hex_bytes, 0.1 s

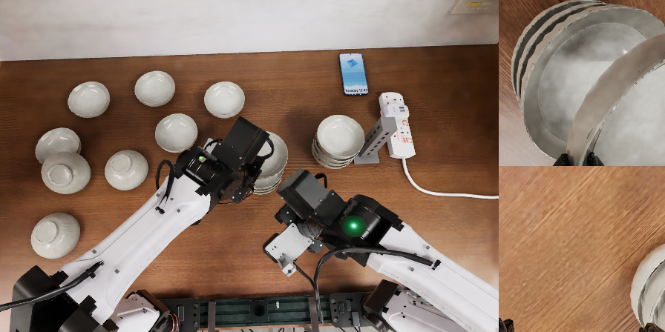R 84 650 121, -24 95 20, -71 -31 64, 52. L -9 637 226, 23 91 34, 50 -41 76, 9. Camera 793, -1 93 36, 100 1 0

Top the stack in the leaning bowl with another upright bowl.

8008008008008008007257F77EA8367FE80480AFFF
